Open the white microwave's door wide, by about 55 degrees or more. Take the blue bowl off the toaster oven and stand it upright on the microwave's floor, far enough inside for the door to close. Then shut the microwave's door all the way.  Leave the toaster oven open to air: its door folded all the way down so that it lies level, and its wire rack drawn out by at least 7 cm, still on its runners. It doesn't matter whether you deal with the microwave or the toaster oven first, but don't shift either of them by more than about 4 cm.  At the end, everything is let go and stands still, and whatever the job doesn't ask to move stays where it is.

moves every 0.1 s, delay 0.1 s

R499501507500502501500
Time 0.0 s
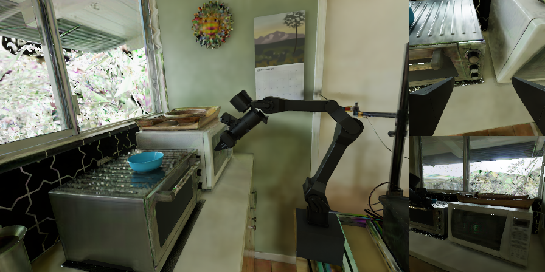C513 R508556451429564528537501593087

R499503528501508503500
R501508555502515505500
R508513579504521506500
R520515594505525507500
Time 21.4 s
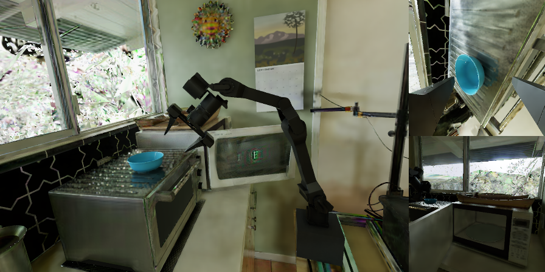C513 R467541415427568498568573502087

R494501488
hold
hold
hold
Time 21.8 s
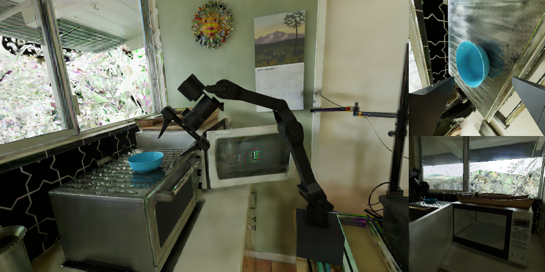C513 R466542414427568497568573502080

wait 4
R499503500500500499482
R496506500500500498482
R496506500501500499495
R497507500501500499490
R497506500500500499481
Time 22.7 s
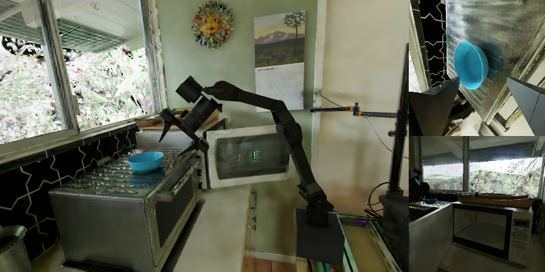C513 R465544414428569498569572502051

R497504500
R497504500500500499506
R498504500501500499488
R497504500501500499490
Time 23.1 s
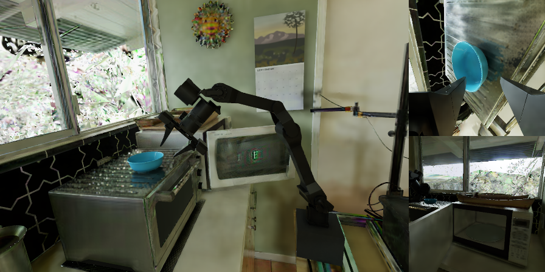C513 R464546414429570498570571502041

R497504499
R497504499
R497504500
R497504500500500499495
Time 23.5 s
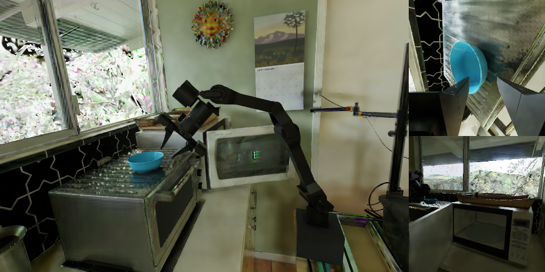C513 R463547413429570498570571503039

R497503500500500499495
R497503500
R496504500
R496504499
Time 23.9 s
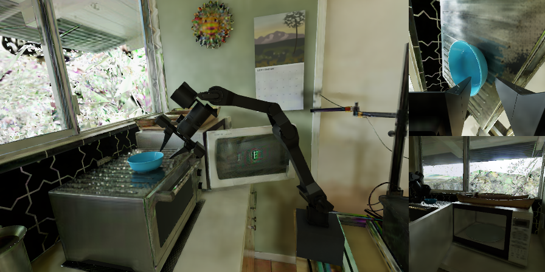C513 R462548413429571498571571503035

R498502500
hold
hold
hold
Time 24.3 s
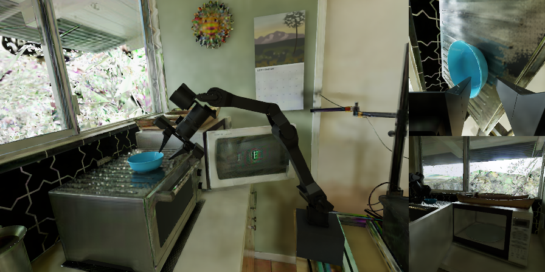C513 R461549414430571498571571503034

hold
R497503500500499501495
R494504500500500502495
R494504500500500502490
R496503500500500501495
R498502500500500500488
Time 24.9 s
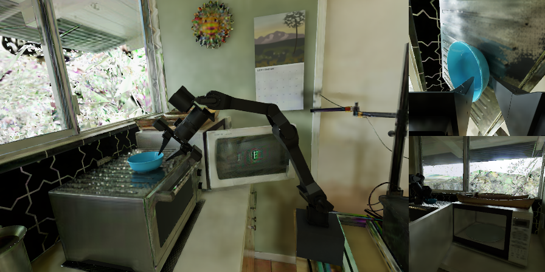C513 R459551414428570498570572503019

hold
R499500500500500500492
R500500500500500500492
R500500500500500500491
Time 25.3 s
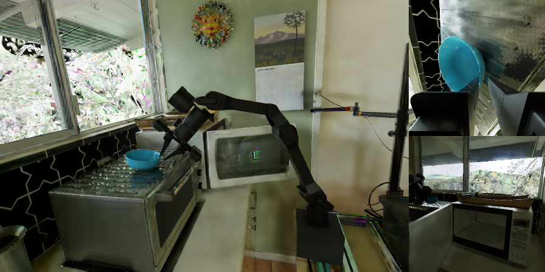C513 R459551414428570498569572503002

hold
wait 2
R502495500500500501500
R504489499500500502500
R505486500500500503500
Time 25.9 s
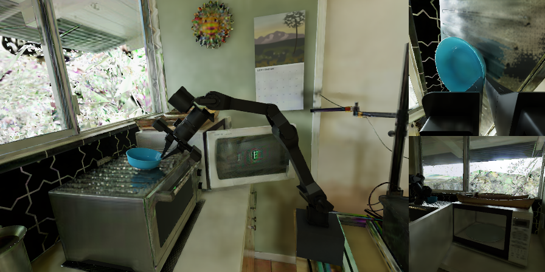C513 R459550414428569498569572503002

R505485501500500503500
R505486501500500503500
R505485501
R504490500
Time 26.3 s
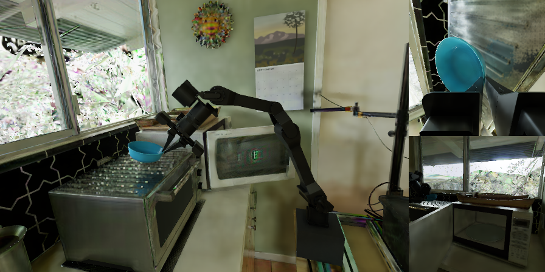C513 R462543414425566498566575503002

R502496500
hold
hold
hold
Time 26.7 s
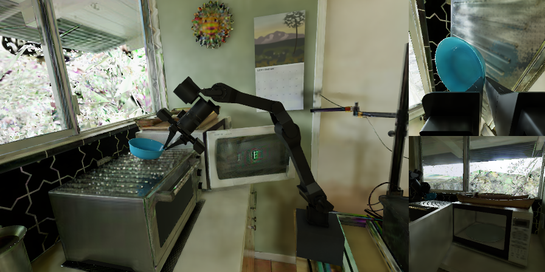C513 R462543414425566498566575503002

hold
R503495510500502502500
R512481537501508504500
R526466570503515506500
R545452595506521509500
R565445603508525509500
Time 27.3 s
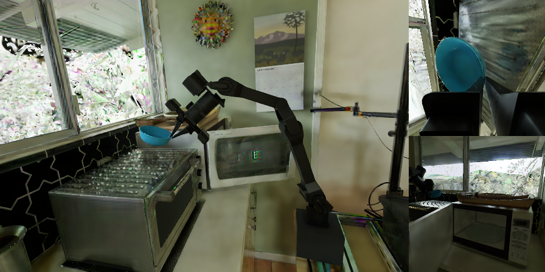C513 R475528443421558519558581493002

R581445597509527509500
R589449583509527508500
R585458562509524506500
R571469541507519504500
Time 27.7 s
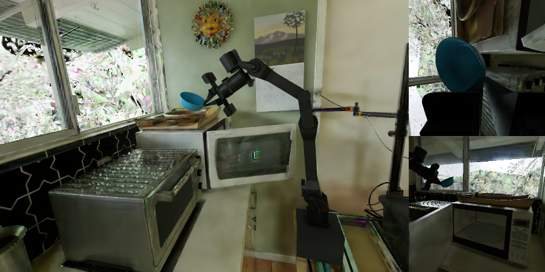C513 R509509474428546552545588485002

R545482522505511502500
R519493508502505501500
R503499501
hold
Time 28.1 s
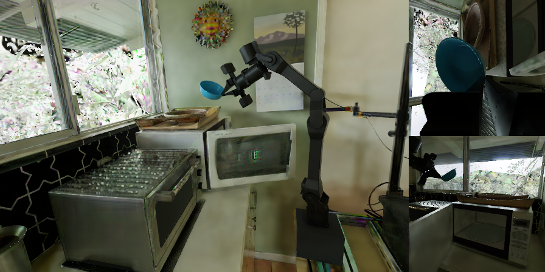C513 R516505477431543558543589485002

hold
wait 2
R502502505500501499500
R506509519499503497500
R514517537499507494500
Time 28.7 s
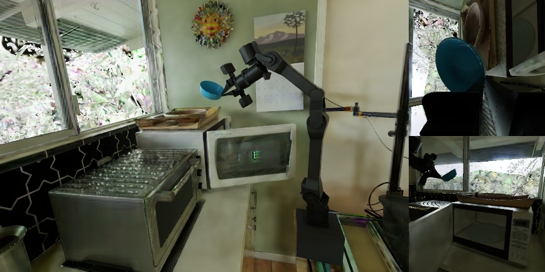C513 R518506481433544560543589483002

R523527554498510491500
R534533565496513490500
R545537569495514490500
R555540568494514490500
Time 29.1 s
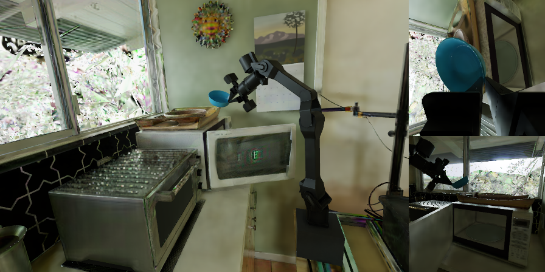C513 R534521508453556568551580469002

R563540563493514491500
R565537554493513493500
R561532542494511495500
R549525529495509496500
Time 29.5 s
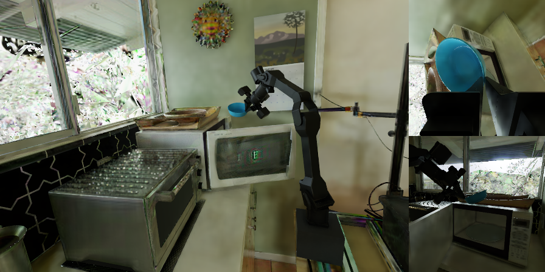C513 R557534527470566569551572454002

R531514516497505498500
R512505506
R502500501
hold
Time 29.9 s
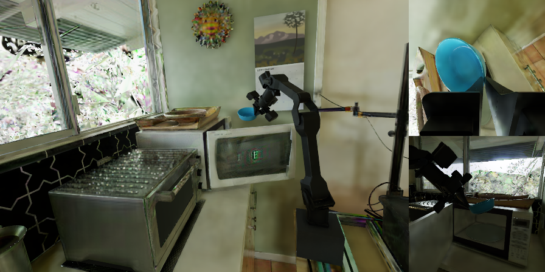C513 R564538532474568568551570450002

hold
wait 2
R491509503498497500500
R469536509494489501500
R444569512489480502500
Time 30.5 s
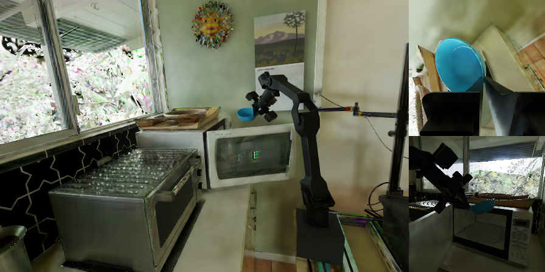C513 R560542533470570565553569451002

R428594505486474503500
R428600492485473504500
R440587483487477504500
R462557484492485503500
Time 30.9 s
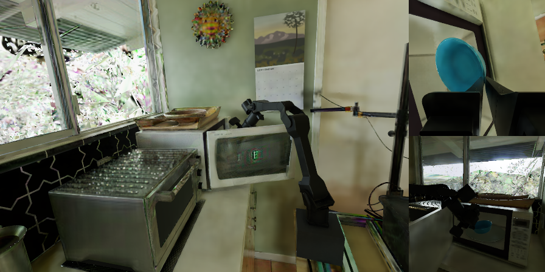C513 R530583530447578533566562459002

R485523492497494502500
R497503498
hold
hold
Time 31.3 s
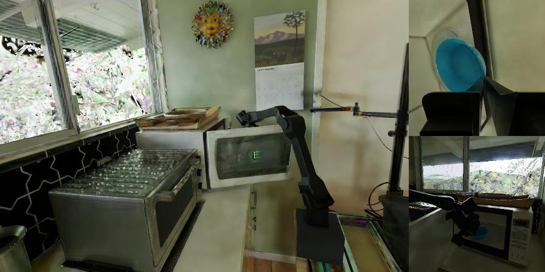C513 R528586529445578530567563460002

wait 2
R495503501500497499500
R489504501501495499500
R489505500501495499500
R489505500501496499500
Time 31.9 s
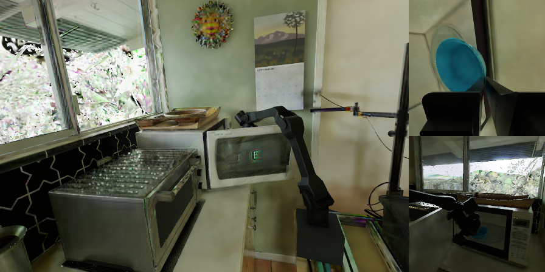C513 R525587529444578528569562464002

R488505501502495500500
R490505501502496500500
R489505501501495499500
R487505501501495499500
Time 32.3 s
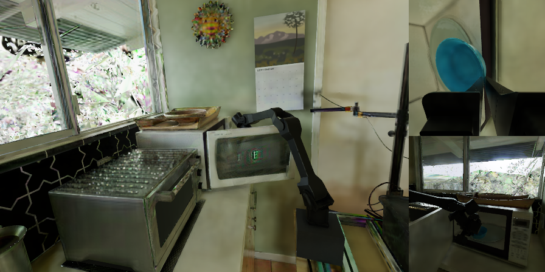C513 R521589529443578527572563469002

R490505501501496499500
R490505501501496500500
R489503502501497500500
R488503501501497500500
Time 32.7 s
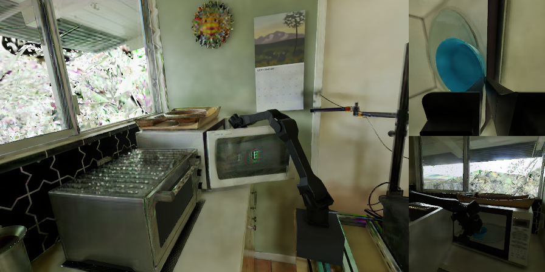C513 R517591530442578524574563475002

R490503502500497500500
R492504503
R492502502500498499500
R493503502
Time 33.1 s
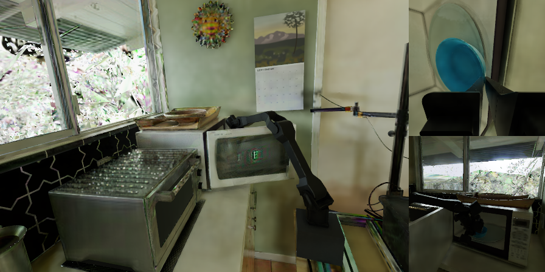C513 R513592531441578523574563477002

R494502501
R496503502
R496502502500499500500
R496501503
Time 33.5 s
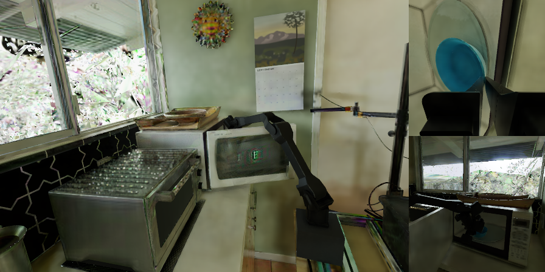C513 R511593531442578522575562478002

R495501501
R495501501
R496501502
R496501502500499500500
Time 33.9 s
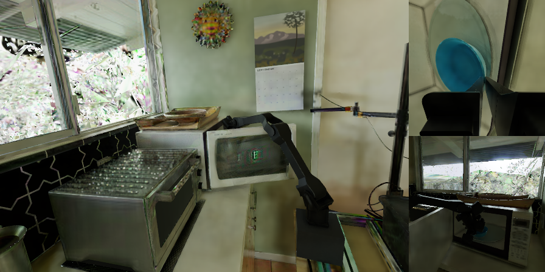C513 R508593532441578521575562479002

R497502501
R497503501
R497502501
R496502501500499500500
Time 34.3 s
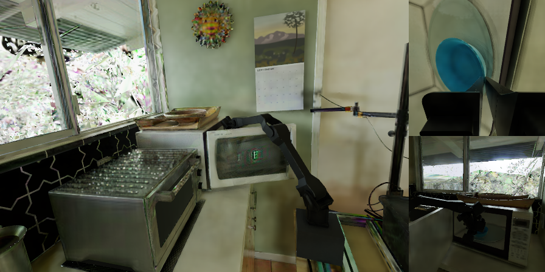C513 R507594532441578521575562480002

R496503501
R496504502
R496504501
R498502501
